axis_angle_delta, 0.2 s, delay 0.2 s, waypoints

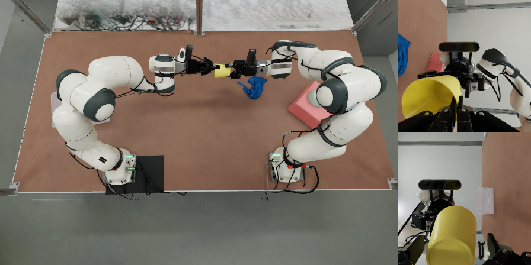R 456 -123 289, -2 100 -4, 1 -4 -100, 88. L 452 -81 326, 1 -99 -10, 0 -10 99, 6. Camera -165 30 1238, 27 -1 -96, -1 -100 0

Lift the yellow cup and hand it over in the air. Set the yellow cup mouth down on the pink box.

right position: -0.1 -0.2 0.2; rotation: 0.75 -0.19 0.64 0.2; gripper: 8.9
left position: -0.1 -0.1 0.1; rotation: 0.17 -0.77 0.62 0.4; gripper: 0.0
